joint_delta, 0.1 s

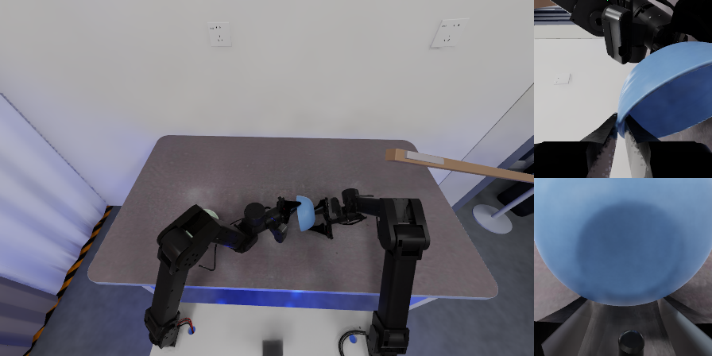R joints 2 125 75 -32 -63 -81, 390 -136 18, 2 89 -46, 100 -4 -3, 62. L joints -39 120 55 65 19 92, 389 -80 133, 53 -85 -1, 0 2 -100, 6. Camera -63 8 800, 65 3 -76, 5 -100 0

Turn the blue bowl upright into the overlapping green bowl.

R499495497507481505499 L499473505427506524494
